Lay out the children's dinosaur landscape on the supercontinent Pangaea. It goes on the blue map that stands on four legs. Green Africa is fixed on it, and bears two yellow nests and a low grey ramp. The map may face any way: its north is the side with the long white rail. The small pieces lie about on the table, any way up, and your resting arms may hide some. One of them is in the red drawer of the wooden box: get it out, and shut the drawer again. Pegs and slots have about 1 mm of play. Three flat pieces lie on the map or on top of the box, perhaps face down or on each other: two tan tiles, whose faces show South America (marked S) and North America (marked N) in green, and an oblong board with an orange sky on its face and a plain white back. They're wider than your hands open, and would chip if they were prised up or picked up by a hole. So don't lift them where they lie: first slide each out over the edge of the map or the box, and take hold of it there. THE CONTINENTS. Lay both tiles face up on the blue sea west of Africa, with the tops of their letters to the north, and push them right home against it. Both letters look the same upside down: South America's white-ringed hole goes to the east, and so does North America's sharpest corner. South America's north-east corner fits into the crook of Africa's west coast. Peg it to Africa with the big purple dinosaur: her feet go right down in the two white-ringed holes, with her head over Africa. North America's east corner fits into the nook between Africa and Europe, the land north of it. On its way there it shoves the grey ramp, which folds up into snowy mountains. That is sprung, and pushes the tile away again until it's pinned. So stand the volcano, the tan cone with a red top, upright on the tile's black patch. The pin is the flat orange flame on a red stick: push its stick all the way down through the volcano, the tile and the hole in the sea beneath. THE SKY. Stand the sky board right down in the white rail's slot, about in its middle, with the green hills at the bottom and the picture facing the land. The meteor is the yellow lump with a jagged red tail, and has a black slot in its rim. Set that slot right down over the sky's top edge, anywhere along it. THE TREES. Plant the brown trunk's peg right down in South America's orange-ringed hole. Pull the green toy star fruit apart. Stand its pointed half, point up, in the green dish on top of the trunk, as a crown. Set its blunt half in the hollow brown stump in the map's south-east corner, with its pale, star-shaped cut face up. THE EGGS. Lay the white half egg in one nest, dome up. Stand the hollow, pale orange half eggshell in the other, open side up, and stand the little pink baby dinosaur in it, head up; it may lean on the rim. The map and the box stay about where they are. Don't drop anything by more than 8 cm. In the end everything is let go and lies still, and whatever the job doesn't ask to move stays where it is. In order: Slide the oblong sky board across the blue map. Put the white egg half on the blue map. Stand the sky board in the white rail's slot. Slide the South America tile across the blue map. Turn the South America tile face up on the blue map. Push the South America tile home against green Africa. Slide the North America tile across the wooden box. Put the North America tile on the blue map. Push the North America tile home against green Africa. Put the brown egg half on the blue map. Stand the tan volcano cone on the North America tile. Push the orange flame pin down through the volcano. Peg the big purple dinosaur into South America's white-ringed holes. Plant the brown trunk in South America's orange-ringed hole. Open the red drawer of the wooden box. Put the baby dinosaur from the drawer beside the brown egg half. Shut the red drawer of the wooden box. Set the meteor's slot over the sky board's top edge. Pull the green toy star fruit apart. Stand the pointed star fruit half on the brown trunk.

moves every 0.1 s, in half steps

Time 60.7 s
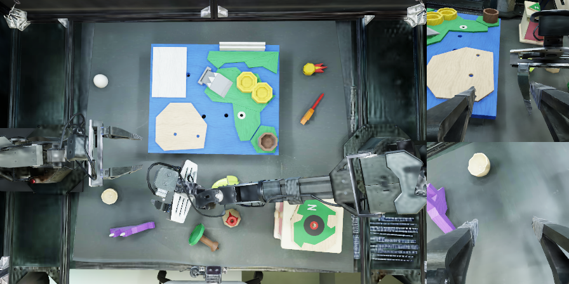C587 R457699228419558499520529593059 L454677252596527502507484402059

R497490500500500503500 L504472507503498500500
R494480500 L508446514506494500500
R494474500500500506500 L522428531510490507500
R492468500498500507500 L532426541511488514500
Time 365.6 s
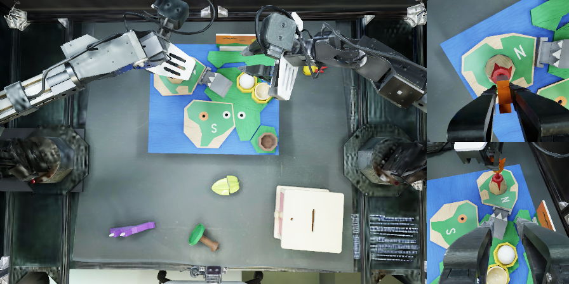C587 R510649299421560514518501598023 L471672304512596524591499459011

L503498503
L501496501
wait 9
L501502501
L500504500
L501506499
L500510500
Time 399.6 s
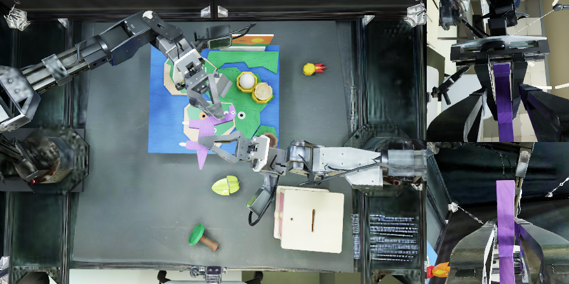C587 R490635256401497514504400506015 L502638265563499422503400504032

L481502524
L473500535
L471502545
L475500538
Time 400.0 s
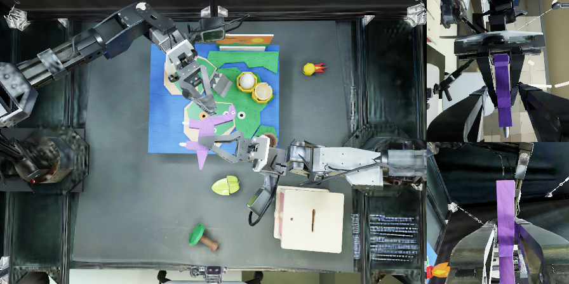C587 R490635256401497514504400506015 L498638270562499422503400504032

L480502531
L484500524
L486502522
L487502521
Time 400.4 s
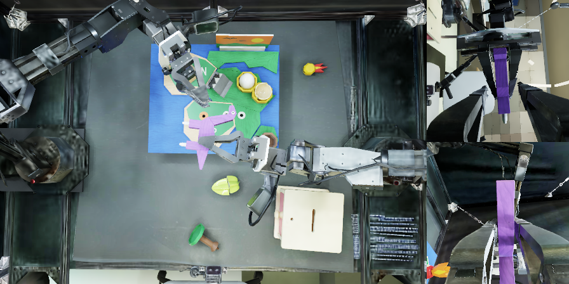C587 R490635256401497514504400506015 L495638273562499422503400504032

L487500521
L490500521
L490502521
L493502518
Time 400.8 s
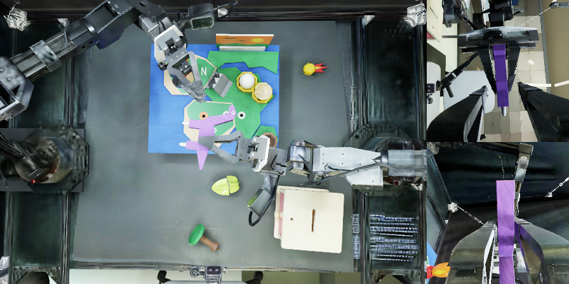C587 R490635256401497514504400506015 L493638275562499422503400504032

L496502513
L497502508
L500502506
L500502506
L500502506
L500502506
L500502506
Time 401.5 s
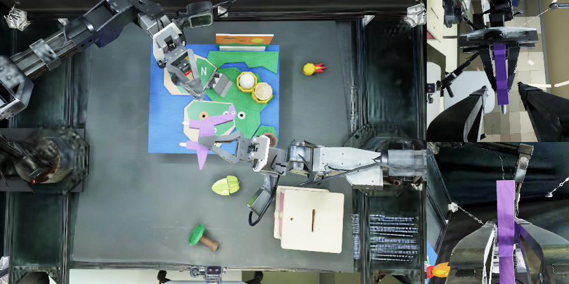C587 R490635256401497514504400506015 L493638277563499422503400504032

L500500503
hold
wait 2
R490508501494500494490
R483514500487498490490
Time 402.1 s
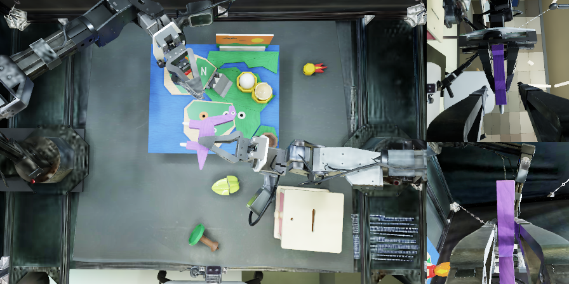C587 R490637256401500514501400508015 L493638277563499422503400504032

R470528498479496481490
R460532502472496477490
R459538504469496471490
R460540505469498471490
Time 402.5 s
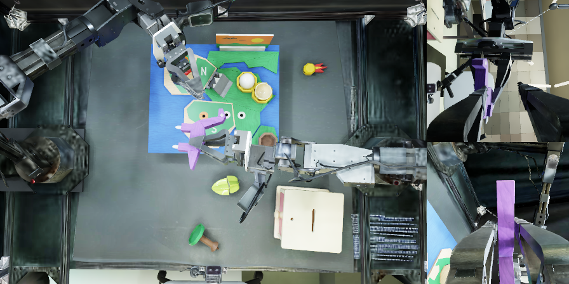C587 R486642256402514511489403522016 L493638277563499422503400504032

R466540508469502468490
R469538508469504468490
R474536511468506470490
R477538511468508470490
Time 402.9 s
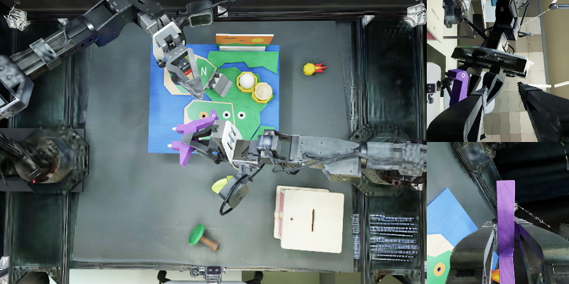C587 R481652257407537507469415542016 L493638277563499422503400504032

R483536514471510470490
R487534515476510467490
R491532520478512469490 L476496510
R495530521476514470490 L450490518
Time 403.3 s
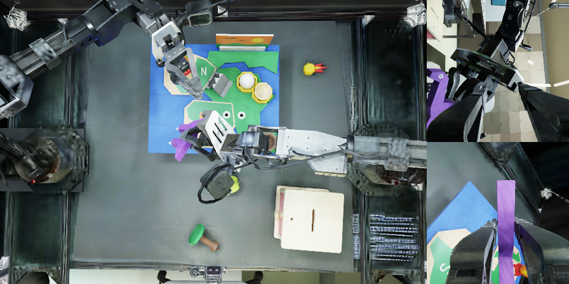C587 R480659259417556505457431558016 L491638278562499422503400504032

R500528520476516470490 L431484501507510502500
R503524523478516471490 L421478476517518503500
R500514517485512479490 L440480467517518503500
R504514518485514479490 L453482451520524506500
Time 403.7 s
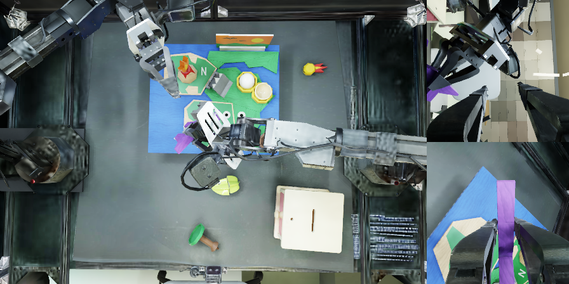C587 R482665262428569504452446569016 L480635276555506417505400496032

R508516520482518476490 L460486439524528507500
R514518526481522471490 L460482430530532507500
R517518529482524470490 L460480425534534506500
R519514529483526469490 L460482430535534508500
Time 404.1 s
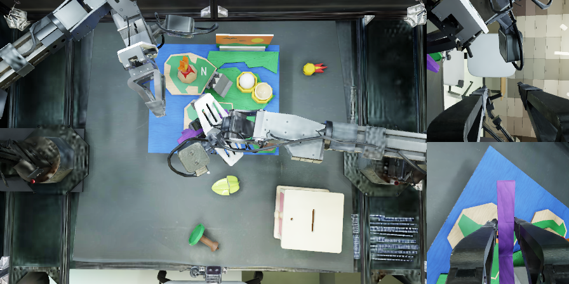C587 R485669265442582504454464581016 L474633266539522410508402479032

R522514529483526469490 L460484433537532509500
R527510527485526470490 L460484439537530509500
R528508529486528472490 L458482443538528508500
R528506529489528472490 L457482450540528506500
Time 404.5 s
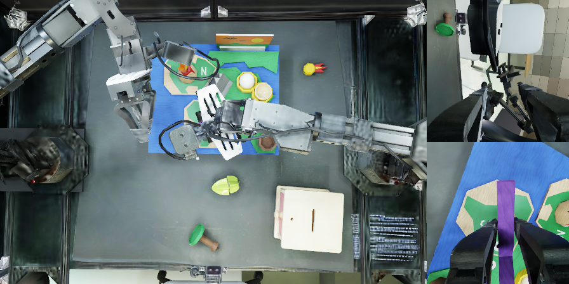C587 R490672268458591503462479590016 L468631257523540411507408460032

R529504527489528472490 L457482453540526506500
R532502527490530470490 L460484458541524508500
R536500529490530470490 L462486464542520506500
R536498529493530470490 L469492471544518508500
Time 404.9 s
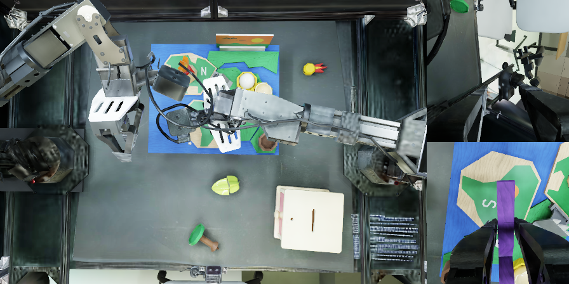C587 R497675273479598503478492597016 L461629249506563423503423437032

R538498527495532472490 L473496476545514506500
R536500526495532472490 L485504481547512508505
R538502525496532473490 L493508487547508508505
R529522522497526477490 L509518492547506508500
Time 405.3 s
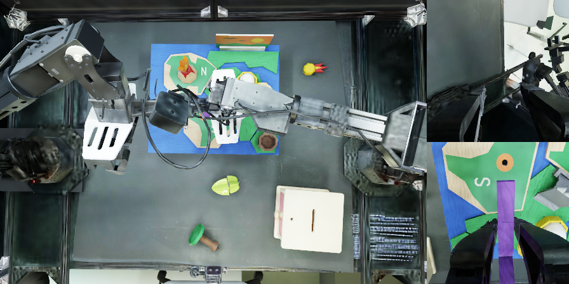C587 R503676276495600502495498600016 L459629246498580439501439420036

R524542519500518483490 L520526495547502508500
R513532513500510492490 L541542499547500508500
R508518506 L555554502548498506500
R507506504 L564562502544498505500
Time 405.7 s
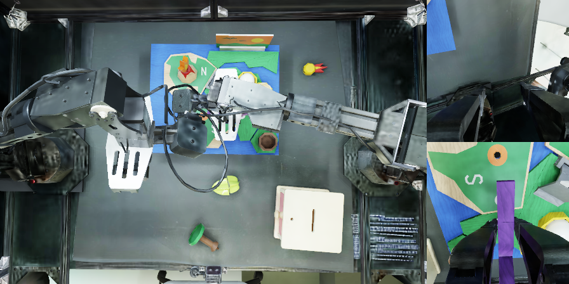C587 R506681277501600502502498600016 L465636246493594466501466406037

R504502504 L564562499540496503500
R504500504 L558556499535496502500
R504502504 L558558499534498500500
R503500503 L558560497533500499500
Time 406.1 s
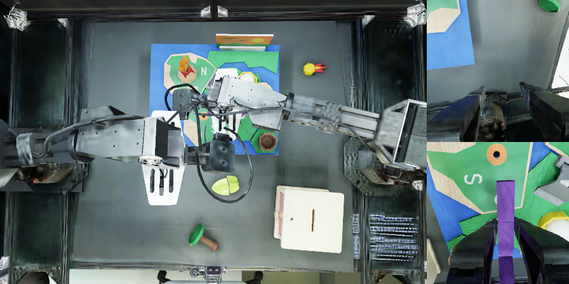C587 R506681278501600502502498600016 L475646245492599485502485401037

L561562497531500498500
L542542498523500497500
L542542495524502496500
L547548494527504496500
